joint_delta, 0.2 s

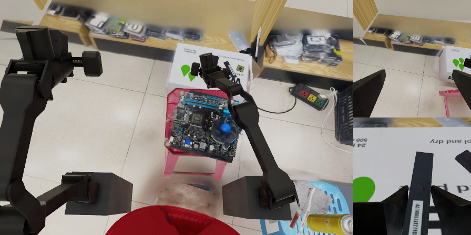R joints 19 180 133 -3 21 22, 629 -154 -204, 69 -14 -71, -20 -98 0, 30. L joints -1 70 74 -44 -1 0, 354 304 279, 77 2 -64, 1 -100 -2, 86. Camera -36 11 840, 35 0 -94, 2 -100 1

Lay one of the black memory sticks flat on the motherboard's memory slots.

R500500499501501502470 L500500500500500500501
